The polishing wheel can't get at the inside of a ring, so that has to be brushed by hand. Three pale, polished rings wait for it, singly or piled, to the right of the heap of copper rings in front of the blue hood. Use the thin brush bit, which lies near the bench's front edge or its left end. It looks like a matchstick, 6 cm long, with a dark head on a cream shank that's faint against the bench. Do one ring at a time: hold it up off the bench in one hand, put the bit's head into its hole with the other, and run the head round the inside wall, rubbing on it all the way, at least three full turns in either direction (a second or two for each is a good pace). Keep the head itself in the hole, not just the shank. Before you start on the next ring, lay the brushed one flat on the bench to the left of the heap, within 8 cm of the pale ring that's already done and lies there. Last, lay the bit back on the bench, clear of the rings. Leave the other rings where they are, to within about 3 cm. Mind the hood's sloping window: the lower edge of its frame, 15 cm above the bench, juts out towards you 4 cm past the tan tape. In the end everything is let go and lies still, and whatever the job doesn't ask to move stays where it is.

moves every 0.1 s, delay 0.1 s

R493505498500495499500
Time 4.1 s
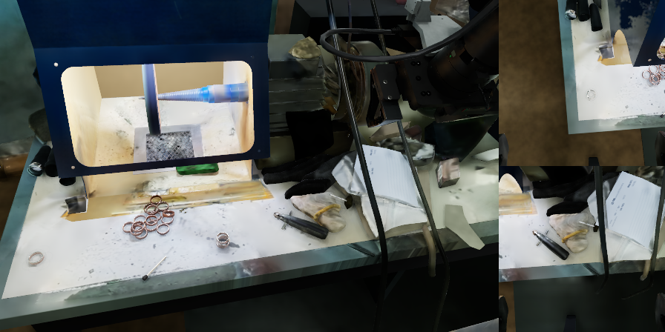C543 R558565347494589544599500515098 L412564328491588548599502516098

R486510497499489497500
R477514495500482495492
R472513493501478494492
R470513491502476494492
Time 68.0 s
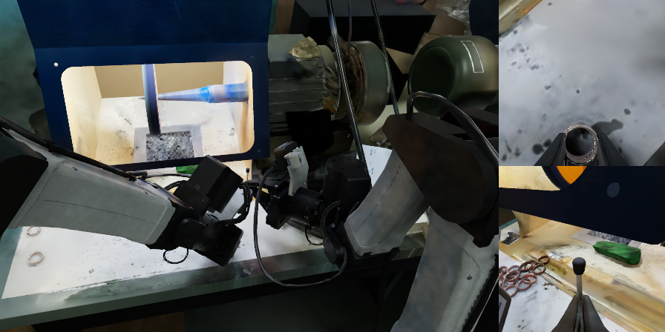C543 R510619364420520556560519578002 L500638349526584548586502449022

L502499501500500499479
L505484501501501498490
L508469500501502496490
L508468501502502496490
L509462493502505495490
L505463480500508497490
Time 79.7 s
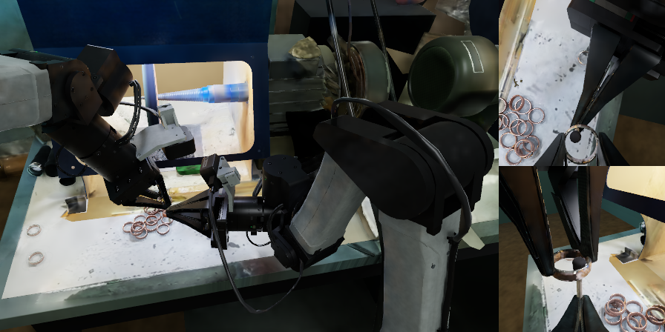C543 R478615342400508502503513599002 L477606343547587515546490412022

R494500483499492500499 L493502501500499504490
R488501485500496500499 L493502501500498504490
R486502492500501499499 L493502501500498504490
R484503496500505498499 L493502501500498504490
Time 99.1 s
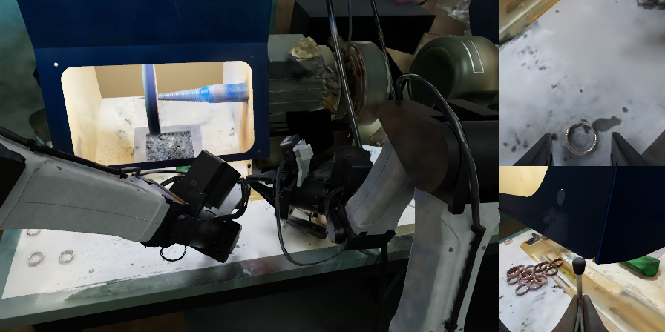C543 R510619367409514540542523588002 L499636349526584548587501451039

L497516496497501503500
L498515496497501503500
L498514497498501502500
L499513498
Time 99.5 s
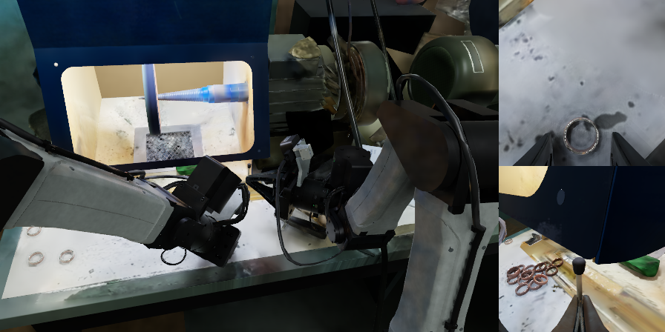C543 R510619367409514540542523588002 L498639348525585546587502451039

L498513497498501502500
L496515495497501503500
L496516495497501503500
L500500500500500500500
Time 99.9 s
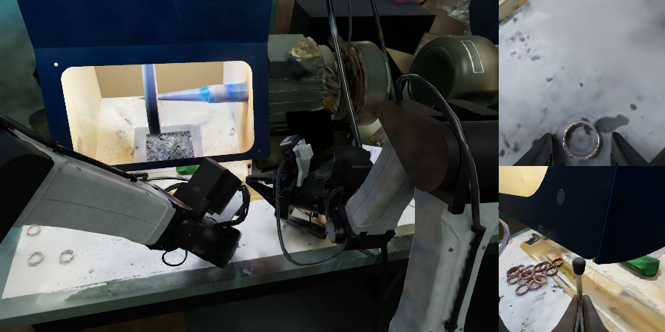C543 R510619367409514540542523588002 L499640349525585546587502451039

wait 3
L501501501501500500500
L502500503
L502501503
L502501503
L502501503501500499461
L502501503501500499461
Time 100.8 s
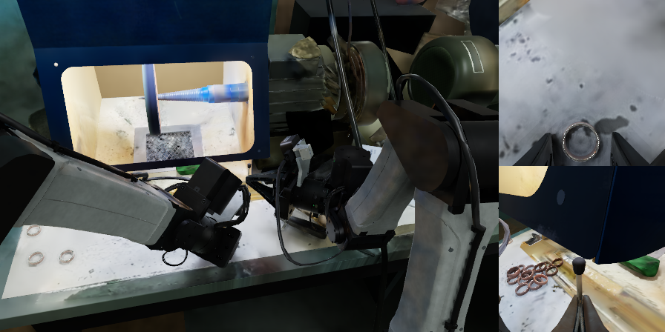C543 R510619367409514540542523588002 L499640349525585547587501451031

L502501502501500499479
L501502501500500500479
L500503501500500500479
R496500494500498500499 L495495500499501501490
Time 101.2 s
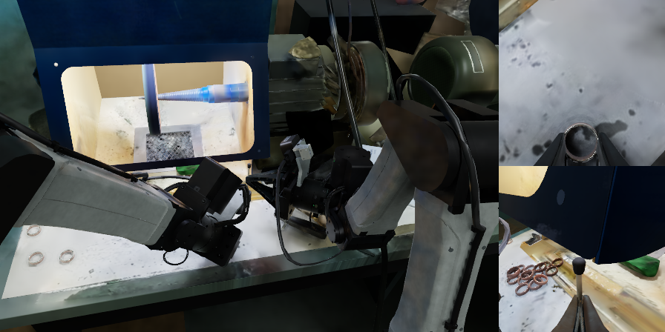C543 R510619367409514540542523588002 L499639349526584548587501451022

R491500488500497500499 L491488499
R484500478500494499499 L485474497498507501490
R478502469499492499499 L482462496498512500490
R478501467499491499499 L486457501501513497490
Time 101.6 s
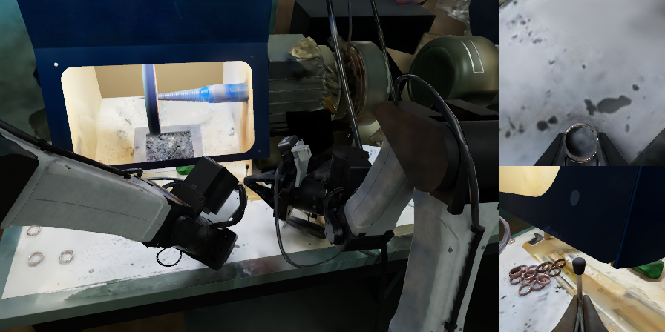C543 R509620365408514538540523589002 L495639346523588541586502448022

R478498466501491499499 L485456504503516495490
R476495463503490499499 L480459502502519496490
R474495461503489499499 L475461500501520496490
R474496460503489499499 L476459501502521495490
